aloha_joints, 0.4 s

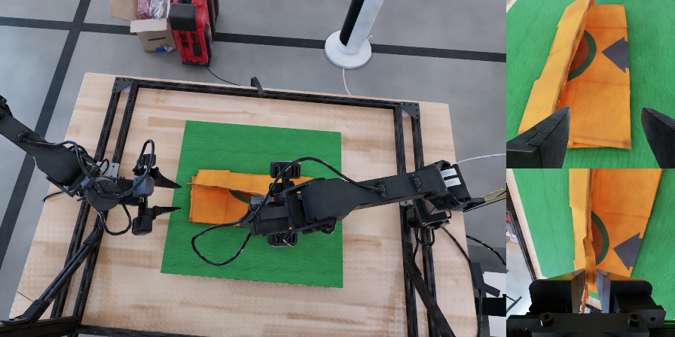R joints 15 112 108 -73 27 5, -35 -39 214, 38 32 -87, -91 -5 -42, 12. L joints -29 48 34 -26 -30 -21, -50 189 197, 13 -82 -56, -99 -13 -3, 47. Camera -251 -3 971, 35 2 -94, 9 -100 1
[-0.499, 0.842, 0.600, -0.462, -0.523, -0.371, 0.59, 0.263, 1.955, 1.893, -1.281, 0.465, 0.087, 0.15]

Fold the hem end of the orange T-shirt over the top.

[-0.499, 0.842, 0.600, -0.462, -0.523, -0.371, 0.59, 0.415, 2.043, 1.715, -1.136, 0.653, 0.223, 0.34]
